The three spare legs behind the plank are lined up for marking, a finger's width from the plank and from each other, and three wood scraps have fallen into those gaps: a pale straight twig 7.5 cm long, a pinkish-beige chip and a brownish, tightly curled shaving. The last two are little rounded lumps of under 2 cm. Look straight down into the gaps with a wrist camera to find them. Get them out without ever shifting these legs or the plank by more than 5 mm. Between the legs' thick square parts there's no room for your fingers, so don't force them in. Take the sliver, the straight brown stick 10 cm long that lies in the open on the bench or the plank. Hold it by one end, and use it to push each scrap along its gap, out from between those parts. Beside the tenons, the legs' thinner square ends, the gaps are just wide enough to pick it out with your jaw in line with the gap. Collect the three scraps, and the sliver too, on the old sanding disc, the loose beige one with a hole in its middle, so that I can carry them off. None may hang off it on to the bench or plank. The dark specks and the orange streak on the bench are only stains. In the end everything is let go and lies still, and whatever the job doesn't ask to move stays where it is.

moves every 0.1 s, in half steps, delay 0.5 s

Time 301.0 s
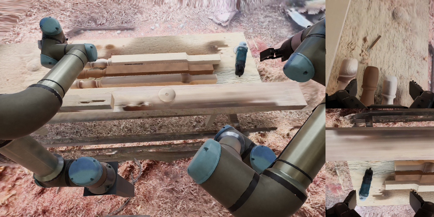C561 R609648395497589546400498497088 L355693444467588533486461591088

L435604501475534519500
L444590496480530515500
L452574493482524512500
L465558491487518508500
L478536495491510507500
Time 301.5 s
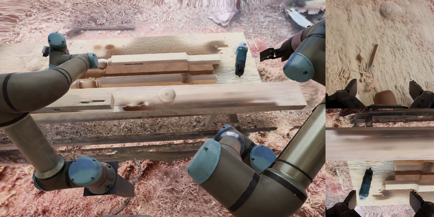C561 R609648395497589546400498497088 L338719450459588526522482596088

L490514499497504504500
L498506500
L500500500
hold
hold
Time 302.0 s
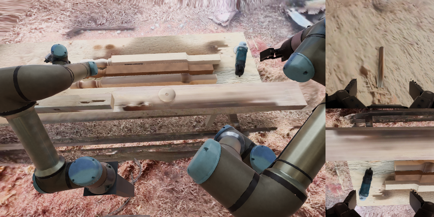C561 R609648395497589546400498497088 L327737449456587522542499591088

hold
L495510503500502500460
L489520507500504500460
L487528506500504500460
L489528507500502500461
L491530505500500500476
L491524505500500500487
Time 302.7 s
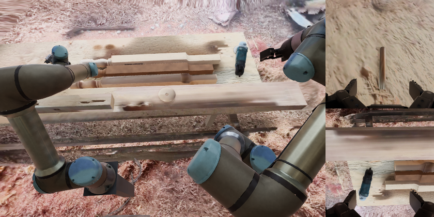C561 R609648395497589546400498497088 L326738449455587521543500590087

L496522501
L498522502
L500524500
L500522498
L500514498
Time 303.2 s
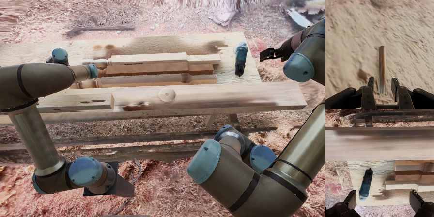C561 R609648395497589546400498497088 L324744450455587522545500589033

L500510498
L500506498
L500504498
L500504498500500500468
L500504498500500500468
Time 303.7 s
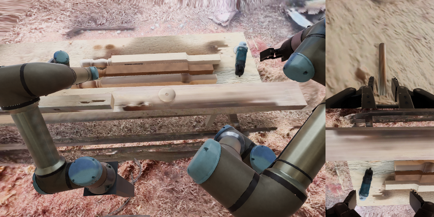C561 R609648395497589546400498497088 L324748450455587522545500589033

L500502500500500500470
L500502500500500500485
L500502500500500500486
L500500500500500500486
L500500500500500500486
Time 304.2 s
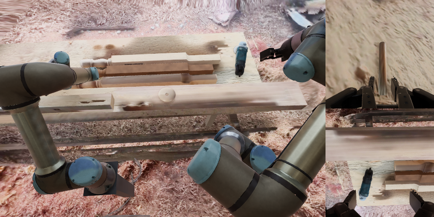C561 R609648395497589546400498497088 L324749450455587522545500589024

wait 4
L500488500
L500476500
L500466500
L500460502
L500460502
L500460502
L500470502
L500470502
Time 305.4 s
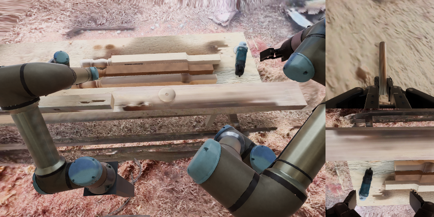C561 R609648395497589546400498497088 L324748450455587522545500589015

L500468502
L500460502
L500460502
L500460502
L500460502
